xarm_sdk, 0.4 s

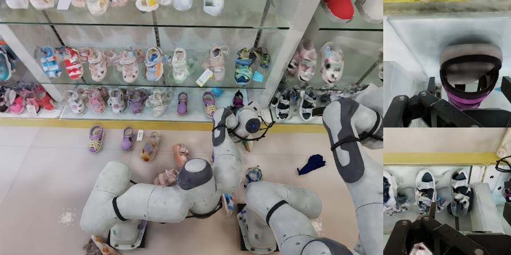R 332 -524 415, 48 0 -88, 0 100 0, 88. L 584 -252 137, 79 -2 -61, 2 100 0, 87. Camera -192 9 1108, 54 1 -84, 3 -100 0
right.set_servo_cartesian([332.1, -523.9, 414.7, -179.9, 28.8, 179.9])
right.set_gripper_position(850)
left.set_servo_cartesian([583.9, -251.5, 136.8, 179.8, 52.1, 178.7])
left.set_gripper_position(841)

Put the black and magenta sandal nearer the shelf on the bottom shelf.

right.set_servo_cartesian([331.9, -523.9, 414.7, -179.8, 28.8, 179.9])
left.set_servo_cartesian([506.5, -250.8, 214.4, 179.8, 52.2, 178.8])
left.set_gripper_position(849)
